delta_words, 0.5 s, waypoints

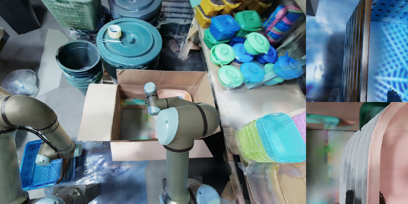R 156 1057 475, 25 96 10, 97 -25 5, 25. L -518 1221 102, -9 95 -28, -97 -15 -21, 55. Camera 1574, 12 90 42, 99 -13 0

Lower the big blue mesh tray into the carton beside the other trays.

R right 21 down 213 away 30 tipaway 0 close 25 L right 0 close 1
